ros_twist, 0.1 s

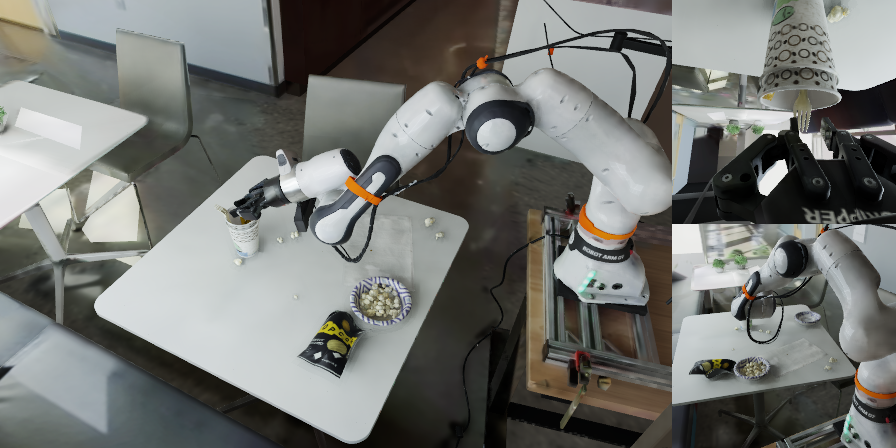R 864 148 162, 83 13 -54, -16 99 0, 32. Camera 315 995 997, 24 -70 -67, -95 -31 0

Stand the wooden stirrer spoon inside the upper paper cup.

twist: {linear: {x: -0.111, y: -0.019, z: 0.092}, angular: {x: -0.04, y: 0.23, z: -0.01}}
gripper: {position: 0.073}
